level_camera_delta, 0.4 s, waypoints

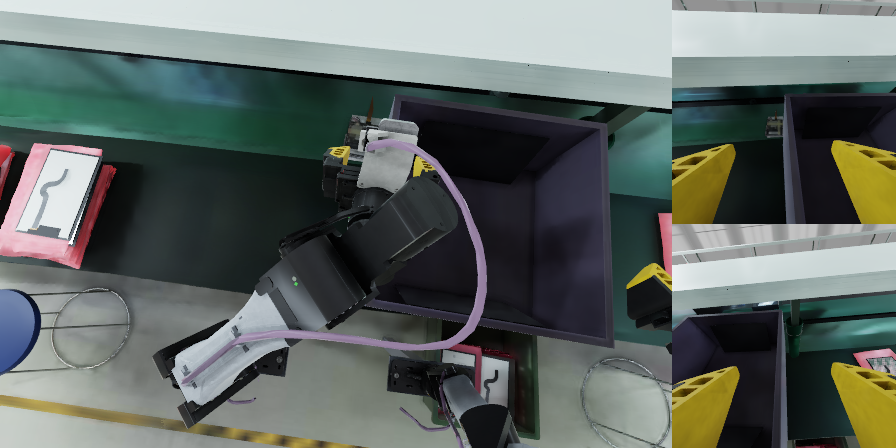R 430 396 25, 13 38 92, 99 3 -15, 94. L 62 420 194, 17 46 87, 98 -3 -18, 94. Camera 857, 0 97 23, 100 1 0

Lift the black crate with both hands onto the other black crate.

R505529492486501501501 L495520501494499504501
